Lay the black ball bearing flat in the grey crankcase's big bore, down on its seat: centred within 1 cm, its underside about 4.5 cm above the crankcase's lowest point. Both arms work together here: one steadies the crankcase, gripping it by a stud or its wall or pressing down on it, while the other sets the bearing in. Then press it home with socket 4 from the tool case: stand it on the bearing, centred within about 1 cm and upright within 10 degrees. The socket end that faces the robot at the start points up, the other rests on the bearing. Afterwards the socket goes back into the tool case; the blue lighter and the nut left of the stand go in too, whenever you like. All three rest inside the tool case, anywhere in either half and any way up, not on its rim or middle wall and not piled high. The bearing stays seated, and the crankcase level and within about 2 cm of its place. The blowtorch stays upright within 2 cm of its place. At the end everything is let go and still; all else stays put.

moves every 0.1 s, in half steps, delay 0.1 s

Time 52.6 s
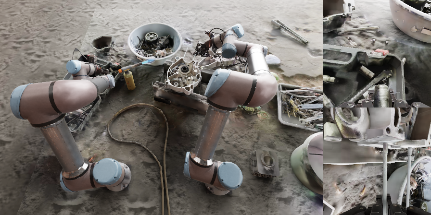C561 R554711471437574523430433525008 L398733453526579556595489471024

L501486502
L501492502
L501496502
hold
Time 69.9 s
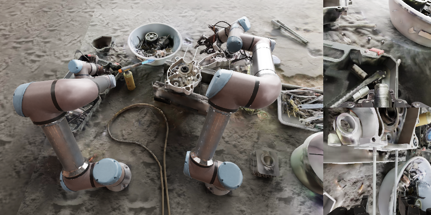C561 R557701469437575523430433526050 L401737453530578554595482473024

L471524481505504511490
L486516490
L494510494
L498508497
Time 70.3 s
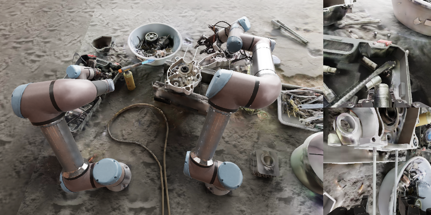C561 R557701469437575523430433526050 L396740450526578556595490470024

L499506498
L500506500
hold
hold
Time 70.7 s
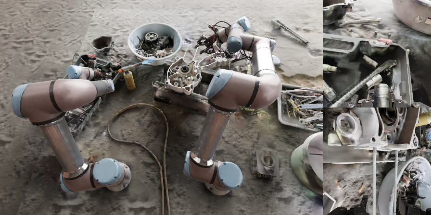C561 R557701469437575523430433526050 L395741450526578556595490470024

hold
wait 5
L504518507
L509554518
L512574523
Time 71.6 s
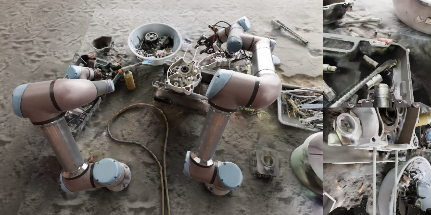C561 R557701469437575523430433526050 L395742450526579556595489470024

L510566520
L507548515
L504528507
L502514503
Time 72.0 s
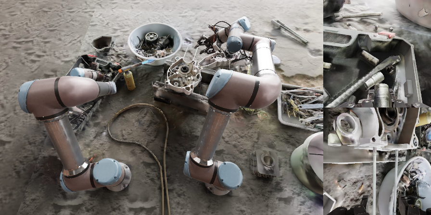C561 R557701469437575523430433526050 L397749452526579556595489470024

L501508502
L501504502
hold
hold
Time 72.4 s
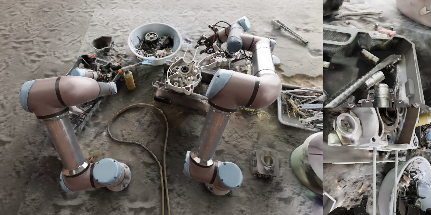C561 R557701469437575523430433526050 L397750453526579556595489470024

L500500500500500500514
L500498500500500500512
L498488497500500500512
L496476493500500500512
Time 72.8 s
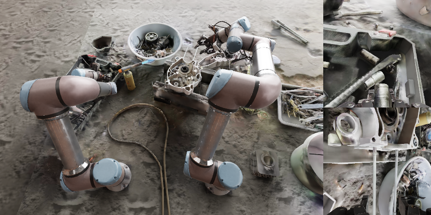C561 R557701469437575523430433526050 L397751453526579556595490470025

L495464489500500500510
L493456485
L491454482
L491452482
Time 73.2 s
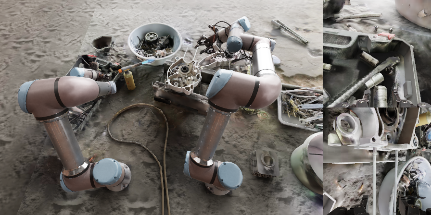C561 R557701469437575523430433526050 L397748452526578556595490470036

L491452482
L492452481
L495462484
L495472489
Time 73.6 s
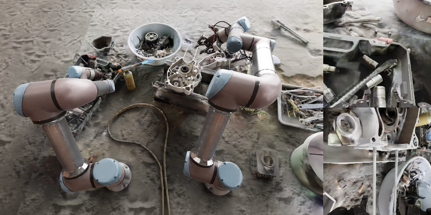C561 R557701469437575523430433526050 L396742450526578556595490470036

L497482492
L497490495
L498494497
L498498497
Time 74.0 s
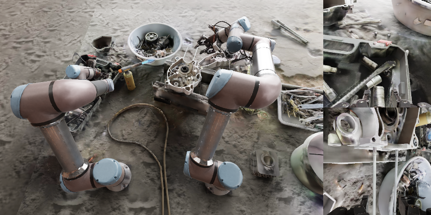C561 R557701469437575523430433526050 L395739450526578556595490470036

hold
hold
hold
hold
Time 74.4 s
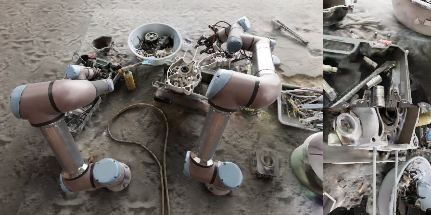C561 R557701469437575523430433526050 L395739449526579556595490470036

hold
hold
hold
hold
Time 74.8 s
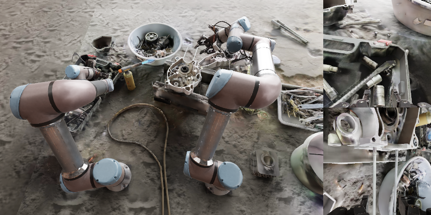C561 R557701469437575523430433526050 L395739449526579556595490470036

hold
hold
hold
hold
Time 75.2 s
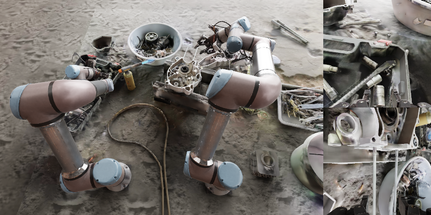C561 R557701469437575523430433526050 L395739449526579556595490470036

done
